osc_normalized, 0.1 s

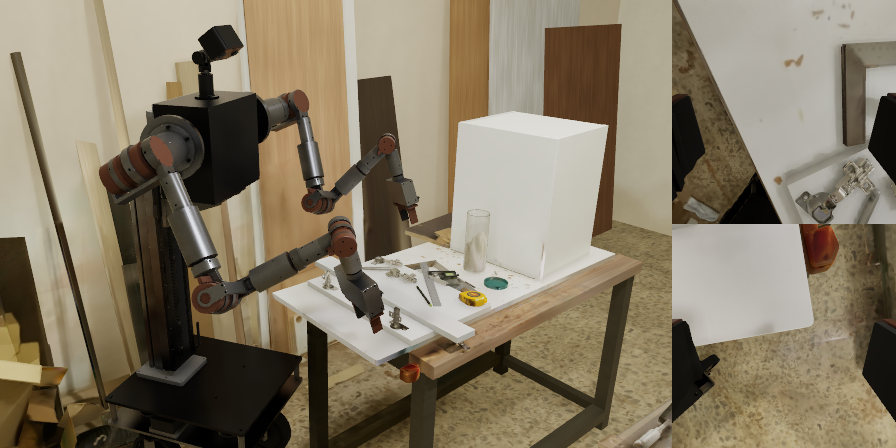R 536 -254 109, 18 26 -95, 74 -67 -4, 72. L 470 449 141, 30 1 -95, 60 -78 18, 72. Camera 941 -1617 887, -32 88 -34, 94 34 0

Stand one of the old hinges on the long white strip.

[0.040, 0.226, 0.021, 0.004, -0.011, 0.061, -1.00, 0.000, 0.000, 0.000, 0.000, 0.000, 0.000, -1.00]
